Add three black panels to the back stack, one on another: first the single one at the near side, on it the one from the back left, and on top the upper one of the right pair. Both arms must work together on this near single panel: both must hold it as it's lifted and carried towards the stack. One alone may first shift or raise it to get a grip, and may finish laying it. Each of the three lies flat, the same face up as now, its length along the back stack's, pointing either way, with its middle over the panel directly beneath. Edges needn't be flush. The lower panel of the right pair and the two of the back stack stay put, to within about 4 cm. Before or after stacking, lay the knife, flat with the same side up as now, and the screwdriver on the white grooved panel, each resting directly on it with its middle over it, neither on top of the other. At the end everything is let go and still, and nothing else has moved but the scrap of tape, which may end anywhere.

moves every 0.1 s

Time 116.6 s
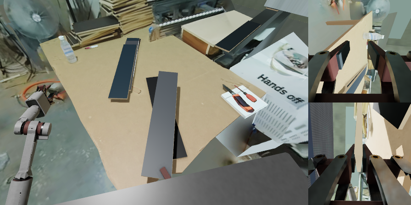C551 R503649293450494587501600507010e617622187 L363641385471537588489407535037e393652236 E488552

R465490598506504501491e429544523
R470486610503506501491e420542531
R479483615500509502491e416536538
R487481610497509503491e417527542
R494481599495509503491e424516541
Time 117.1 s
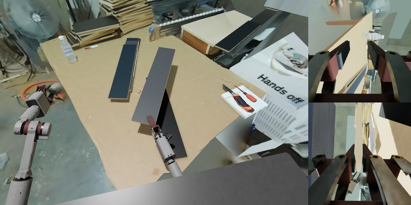C551 R492644349461494592501600507010e579640204 L363641385471537588489407535037e393652236 E488552

R500484581493509504491e435508537
R502487558494507505491e451502529
R501492533496504504491e471499517
R500495513e488499507
R500498503
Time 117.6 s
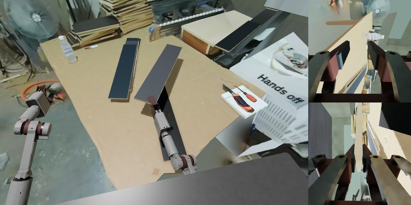C551 R493641370470499595496600499010e560642215 L363641385471537588489407535037e393652237 E488552

hold
hold
hold
R492500501500498500491e502503506
R471503506501494501491e501509520
R447505512502490501491e498514537
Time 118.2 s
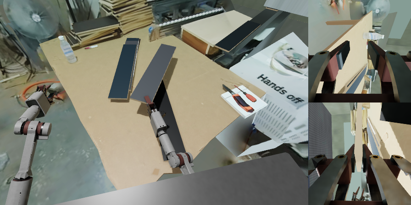C551 R485642372464499593495600500010e560644222 L363641385471537588489407535037e393652236 E488552

R433507516502487500491e496516551
R428509519502486499491e496514560
R433511521503486497491e495511563
R445511521503489496491e495506559
R462509520503492495491e495501547
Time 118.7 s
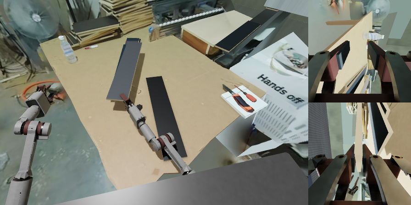C551 R453649382444498583499600502010e560650250 L363641385471537588489407535037e393652236 E488552

R478505514501495497491e497500530
R492500507e497499511
R498499502
hold
hold
